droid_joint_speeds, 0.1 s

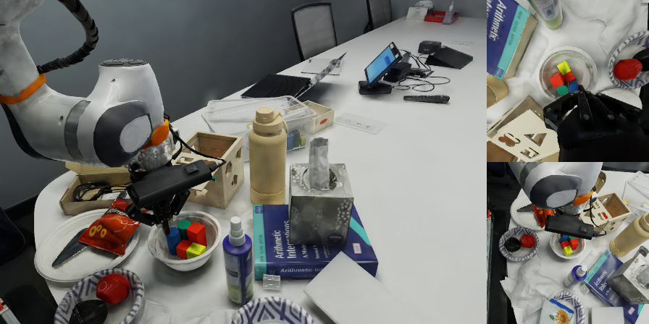R joints 18 1 0 -162 -3 165 -53, 355 113 82, 2 -1 -100, -95 30 -2, 0. Camera 69 -349 558, 65 55 -53, 63 -78 -4

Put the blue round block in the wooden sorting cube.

[0.01, -0.01, 0.00, 0.01, 0.01, 0.00, -0.68, 1.00]
